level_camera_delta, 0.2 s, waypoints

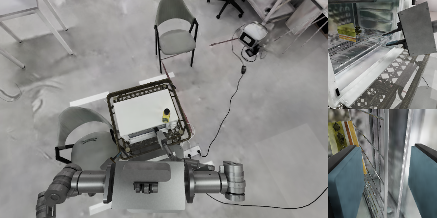R -39 1283 287, -44 37 82, 12 93 -36, 31. L -260 1187 64, 65 8 76, 76 1 -65, 82. Camera 1412, 2 94 34, 100 -2 0

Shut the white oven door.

R502498495501500500501 L496500497500500500500
